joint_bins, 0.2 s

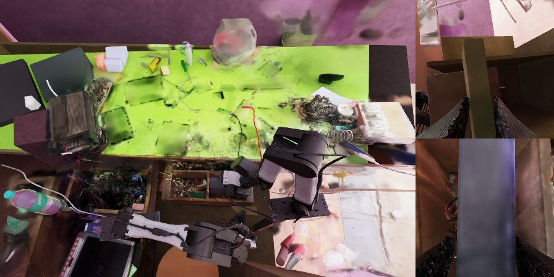R joints 52 110 17 26 -11 -25, 131 -98 -105, 10 40 -91, 98 -20 2, 62. L joints -108 163 64 59 -63 53, 15 -121 -158, 74 -60 -31, -24 20 -95, 28. Camera -111 24 839, 46 -3 -89, -10 -99 -2

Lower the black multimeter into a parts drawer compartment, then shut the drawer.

128 114 127 114 128 127 170 128 128 128 128 128 128 0
